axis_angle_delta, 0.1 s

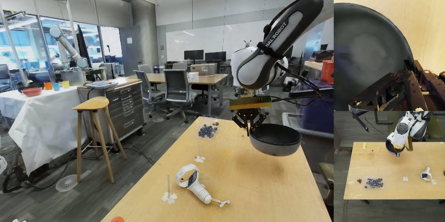R 470 -207 133, -17 -4 -98, 98 6 -18, 6. Camera 469 504 469, 47 -82 -33, -88 -48 -5

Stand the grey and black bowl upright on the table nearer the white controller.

position: 4.3 0.0 -0.8; rotation: 0.93 0.16 0.32 1.8; gripper: 0.0
